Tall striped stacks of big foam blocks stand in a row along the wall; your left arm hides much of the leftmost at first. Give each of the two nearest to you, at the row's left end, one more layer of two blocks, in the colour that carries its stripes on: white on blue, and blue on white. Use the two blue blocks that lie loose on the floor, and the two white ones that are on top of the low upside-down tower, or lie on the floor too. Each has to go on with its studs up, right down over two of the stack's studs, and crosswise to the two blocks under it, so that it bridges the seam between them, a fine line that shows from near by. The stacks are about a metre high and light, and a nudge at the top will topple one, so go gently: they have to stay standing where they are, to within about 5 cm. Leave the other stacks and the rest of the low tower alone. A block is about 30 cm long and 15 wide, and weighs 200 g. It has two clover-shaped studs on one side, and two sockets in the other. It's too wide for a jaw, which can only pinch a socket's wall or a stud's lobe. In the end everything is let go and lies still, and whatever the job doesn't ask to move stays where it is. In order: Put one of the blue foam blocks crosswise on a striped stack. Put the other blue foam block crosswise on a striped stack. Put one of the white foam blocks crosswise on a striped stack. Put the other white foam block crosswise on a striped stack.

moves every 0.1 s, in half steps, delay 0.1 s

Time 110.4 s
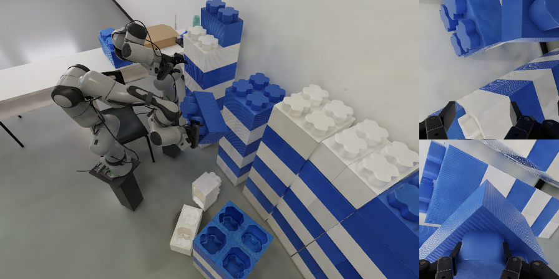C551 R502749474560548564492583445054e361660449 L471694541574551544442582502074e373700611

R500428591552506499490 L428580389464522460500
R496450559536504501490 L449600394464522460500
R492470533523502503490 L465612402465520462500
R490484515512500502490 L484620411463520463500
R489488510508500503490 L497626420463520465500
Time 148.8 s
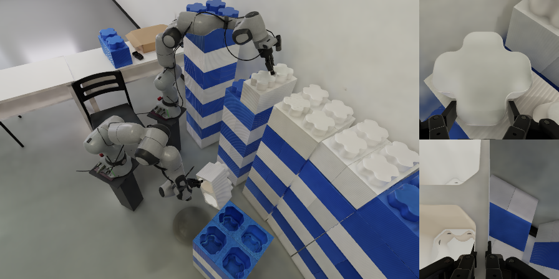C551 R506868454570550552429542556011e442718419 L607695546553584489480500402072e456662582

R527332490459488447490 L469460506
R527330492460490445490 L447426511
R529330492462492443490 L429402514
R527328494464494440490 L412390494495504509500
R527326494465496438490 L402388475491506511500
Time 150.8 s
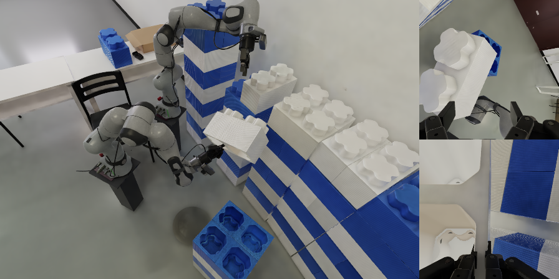C551 R539759456578446532553584513011e430691426 L549666488491566425469427439075e451661583

R511332535500522437490 L487488463489514508500
R506350531498520444490 L498488484494510503500
R504368528501520449490 L501488494496508501500
R500412516499516466490 L501488494496508499500
R495446507501512478490e501506490 L503490494498508498500
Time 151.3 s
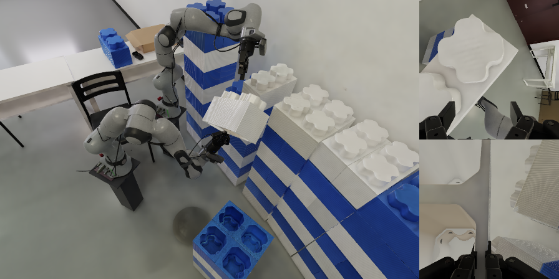C551 R542732462558423525578562507011e432691429 L546666483484561422471422445075e453661581

R492470499500510488490e498504486 L505492493498508498500
R489480495499508492490 L505496493
R489480495499506492490 L505500495
R487478496499506492490 L504500497
R488478500499504494490
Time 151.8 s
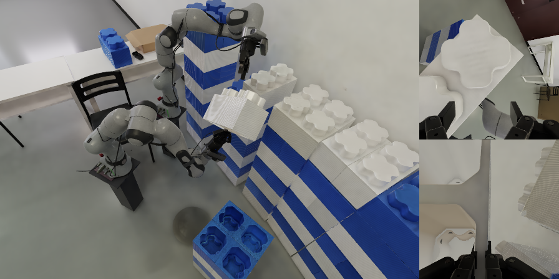C551 R543729462555420523582557505011e433693429 L547665482481560422469421447075e455662580

R490486503
R493492505
R495498505
R495500505
R496500503
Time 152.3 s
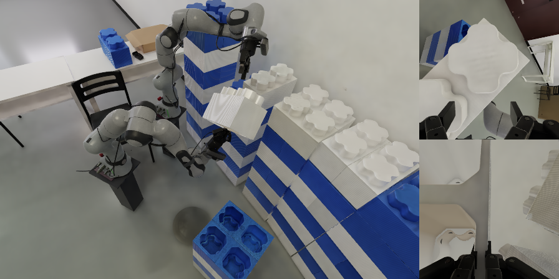C551 R542727462553418522583555504011e432693427 L547665482481560422468421447075e456662579

R496500503
hold
hold
hold
hold
R498496500
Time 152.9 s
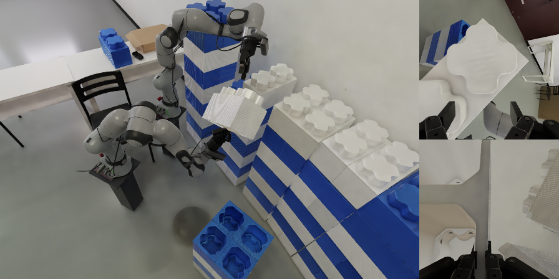C551 R541728462554418522583556504011e432693427 L547664482481560422468421447075e456662579

R498496500
hold
hold
L498504500
hold
R502502498
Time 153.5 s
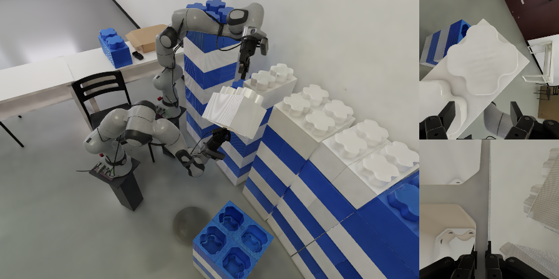C551 R541727462553418523583555504011e432692428 L547664482481560422469421447075e456662580

hold
hold
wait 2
L503518479501500504500
L505536459501502508500
L502548443501502508500
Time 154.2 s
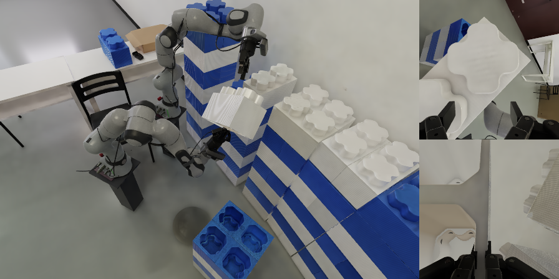C551 R541727462553419522583556504011e432692427 L546666481480560422469421447075e456662579

L503552431
L503548429
L499540434
L498532444
L500526454
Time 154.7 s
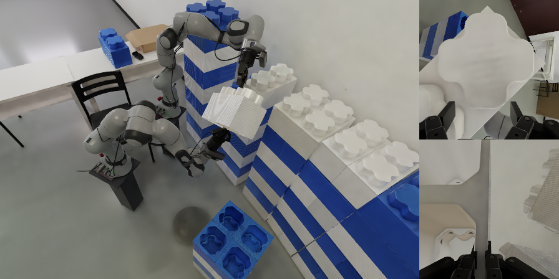C551 R541727462554419522583556504011e432692427 L544675471477560423471421446075e457662577

L503522461
L503520465
L504516469
L504514473
L507508479
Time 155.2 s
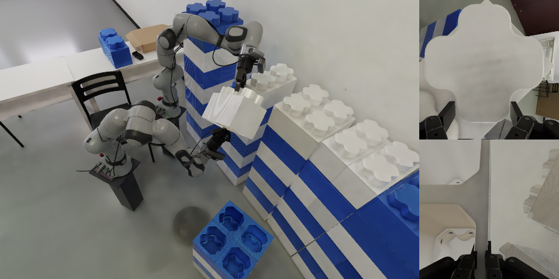C551 R541727462554419522583556504011e432692427 L542679466477560423471421446075e456662576

L510504485
L511502488
L511500488
L511500490498498498460
L509498493500498498460
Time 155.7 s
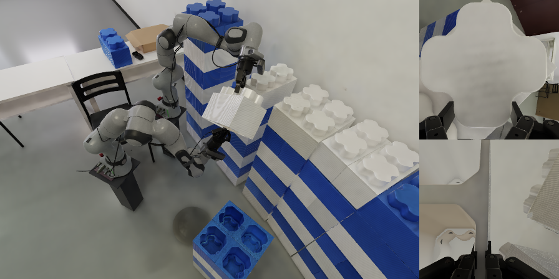C551 R541727462553419523583556504011e432692427 L542680465478560423471421446074e456662576

L507500495500500498460
L508500497500500500460
L506500499500500500460
L506500499500500500460
L506500499500500500460
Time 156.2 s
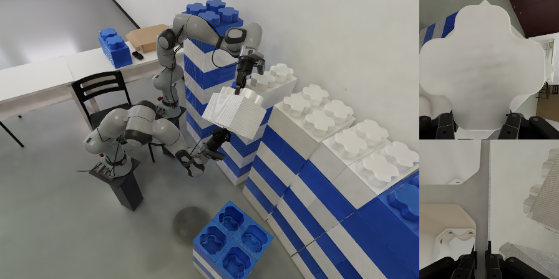C551 R541727462554419523583556504011e432692428 L543680464478560423471421446054e456662576

L506500499500500500460
L506498499
L504498499
L504498499
hold
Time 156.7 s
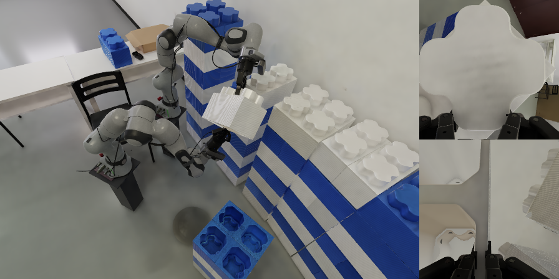C551 R541727462554419522583556504011e432692428 L543680464478560423472420446054e457662576

hold
hold
hold
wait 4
R500500502500500500533
R500500500500500500533
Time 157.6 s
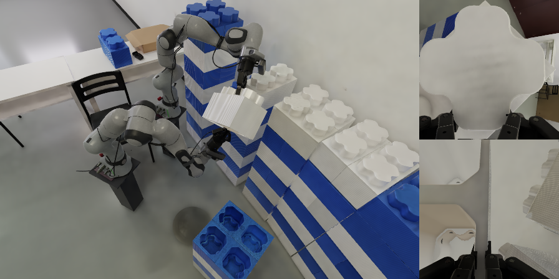C551 R541727462554419522583556504011e432692428 L544680464478560423471420447054e457662575

R500500500500500500532
R500502498500500500522 L494498499
R500506498500500500513 L492494499
R500506498500500500505 L492494499
R500506498 L492496499
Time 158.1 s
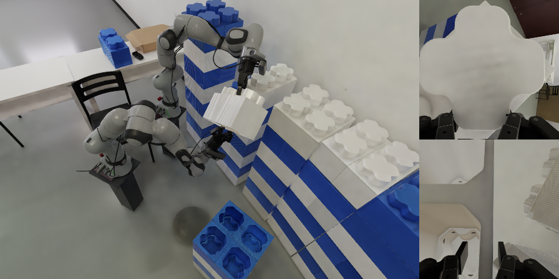C551 R541726463553418523583555504044e432692428 L545680464479560423472421446054e457662575

R500506498 L492498501
R500506498 L494500501
R500506498 L494500501
R500506498 L496500501
R500506498 L496500501
R500504498 L496500501
R487524492
R472542488
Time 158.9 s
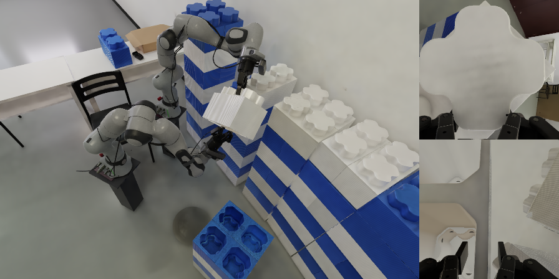C551 R541727462554419523583556504044e432693428 L544680463478560423471421447054e457662575

R455564480
R442582474
R432596471 L485488524503504496490
R426602472 L472474544507510493490
R426600474 L453456573510518487490
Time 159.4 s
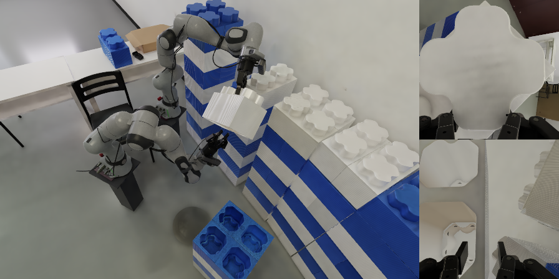C551 R534740458554419523582556506044e435698425 L543679464477560423470421447054e456662576

R428594475500506498500 L444442596514522482490
R437582480497506496540 L441434613515526478490
R445570483497504496540 L440432621517526476490
R463542493497504496540 L444436627518528471490
R478520501497504496532 L449440630518528469490
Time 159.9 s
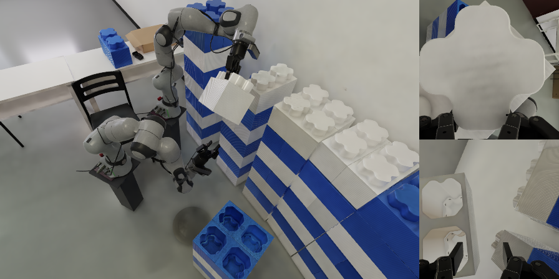C551 R522757453555419522582557506060e439708421 L530668482473568432454429447054e450661582

R491502507495504495523 L460446635520530467490
R495492511495504495514 L468452637520532467490
R497490510495502495505 L481460644520534465490
R497490508495502495500 L491464646519534463490
R497492508495502495500 L506476649519536463490
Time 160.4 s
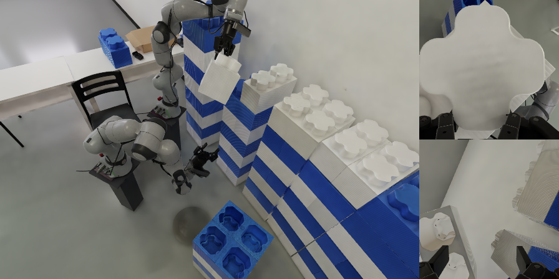C551 R521759453555419522582557505088e440711420 L520658507475580445430446453054e445660587

R499494506 L516486647517538463490
R498498502 L529502641518538465490
L538514636516538470490
L549526627517538474490
L556534620515538476490
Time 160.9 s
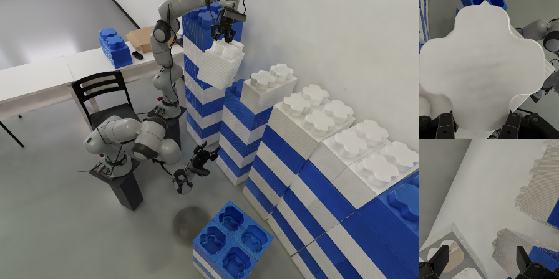C551 R520759454553418523583555503088e440711421 L521657535482589458411467468054e444660590

L567542610515538478490
L577546605515538480490
L591554595515538480490
L603560589515538480490
L619566577513536478490
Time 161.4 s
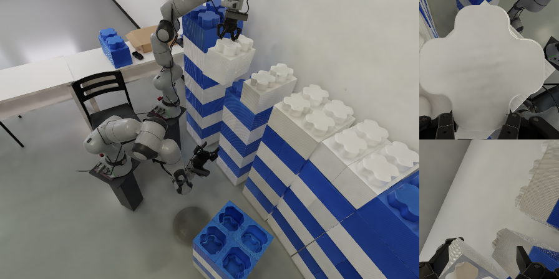C551 R520759453553418523583555503088e440711421 L532664555485594468402481489054e447660591

L634568567513536476490
L641570558511534476490
L640572552511532476490
L627566543509528479490
L614560539509526481490
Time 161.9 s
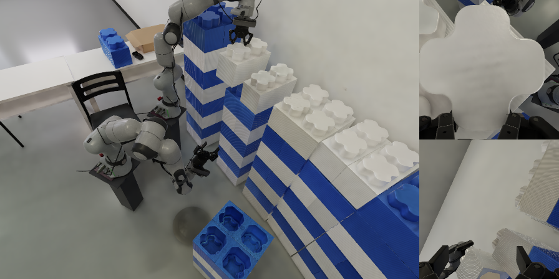C551 R520759453553418523583555503088e440711421 L553676566492596475401494510054e454661588

L579538530508518485490
L551522521507510491490
L528508514505504493490
L520500511505502495490
L520500511505500495490
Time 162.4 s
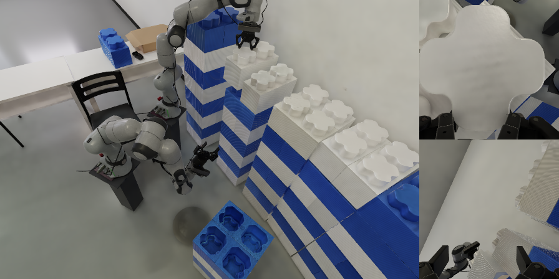C551 R520759453553418523583555503088e440711421 L562683569494597477402499519054e459662586

L518500512505500495490
L517500510503500496490
L513500506
L508500503
L506500499
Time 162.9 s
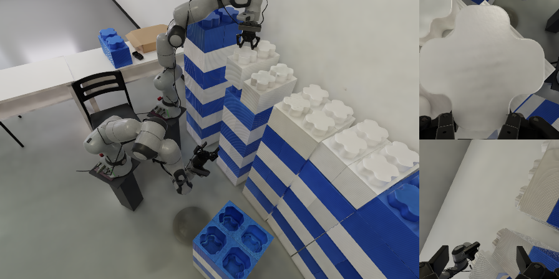C551 R520759453553418523583555503088e440711421 L564683571496597478402501519054e459662586

L504500497
hold
hold
hold
hold
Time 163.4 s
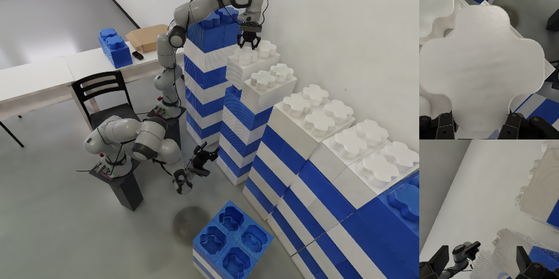C551 R520759453553418523583555503088e440711421 L565683570497598479402501519054e460663586

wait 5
L503504492
L510510485498498502490
L515516478
L521520473497496504490
L519520475496496503490
L515518480494496503490
L510514483494496501490
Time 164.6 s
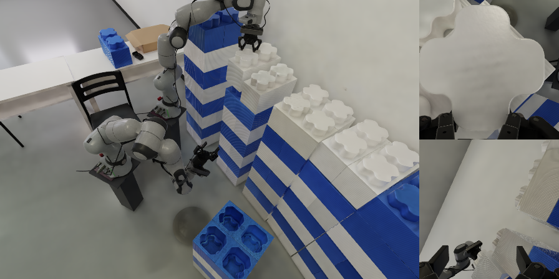C551 R520759454553418523583555503088e440711421 L567686569495598480402499520054e462663585

L506514485494496501490
L504518487494496501490
L500526488494496501490
L500532488494496501490
L496536488494496501490
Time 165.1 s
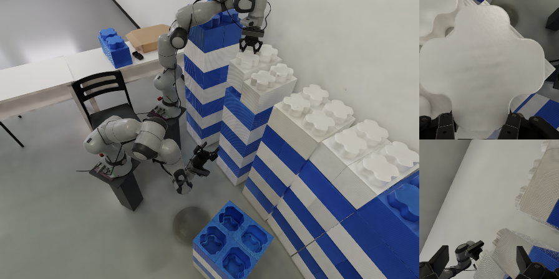C551 R520759454553418523583555503088e440711421 L568688568495598480402499519054e463663584

L492536489494496501490
L491538491494496501490
L491530493496496501490
L491522495
L491514493
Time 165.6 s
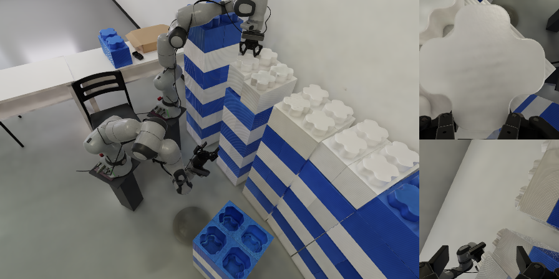C551 R520759453553418523583555503088e440711421 L569693567494598479402498519054e461663585

L491508493
L489506493
L489504495
L491504495
L493502495
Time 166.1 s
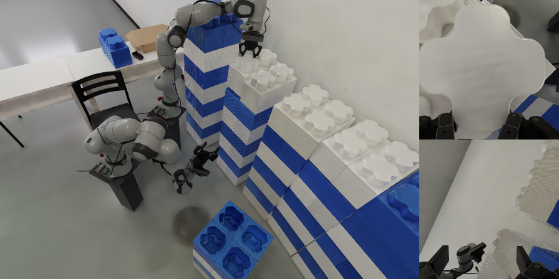C551 R520759453553418523583555503088e440711421 L568694567495597478402499518054e459662586

L497502496
hold
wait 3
L500512500
L500524500500502500490
L500532500
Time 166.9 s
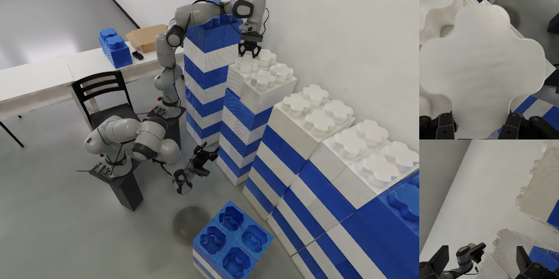C551 R520759453553418523583555504088e440711421 L568695566495597478402499518054e458662586

L498534500502502498490
L496526503
L496518503
L494510503
L496508503
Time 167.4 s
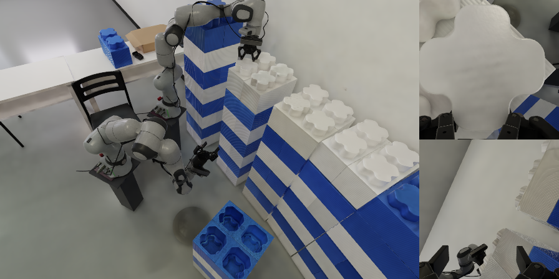C551 R520759453553418523583555504088e440711421 L568700566495598478402499518054e456661587

L496506503502502500521
L496506503502502500521
L498504502502500500521
L498504502500500500514
L498502502500500500505
